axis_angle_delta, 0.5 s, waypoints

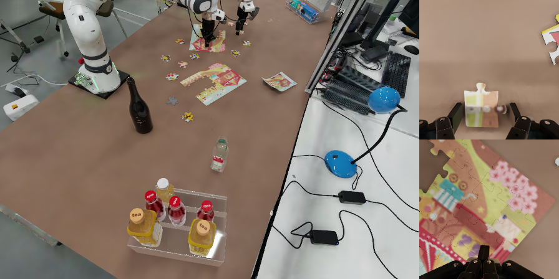R 303 53 29, -1 1 -100, 88 -47 -1, 0. L 415 344 8, 0 1 -100, 3 -100 -1, 67. Camera 851 -1140 873, -20 53 -82, 90 44 6

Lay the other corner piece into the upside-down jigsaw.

right position: 0.0 0.0 0.0; rotation: -0.33 -0.32 0.88 0.1; gripper: 0.0
left position: 0.0 -0.1 0.0; rotation: 0.93 0.34 -0.17 0.4; gripper: 6.0
